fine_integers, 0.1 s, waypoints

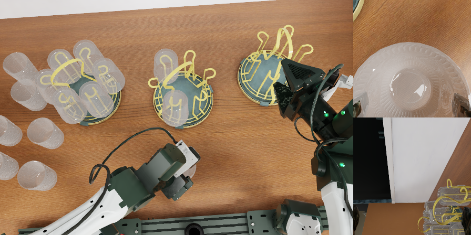R 308 -210 315, 89 45 -12, -8 -10 -99, 93. L 153 33 95, 28 -42 -86, -81 -59 2, 77. Camera 15 32 903, 34 0 -94, -6 -100 -2
30838,-20989,31459,-15326,8828,-8568,9288,15322,3281,9497,25064,-12620,6676,7680

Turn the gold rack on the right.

31889,-21452,32255,-16242,7787,-9197,9292,16229,1988,16027,24087,-11159,7572,3574
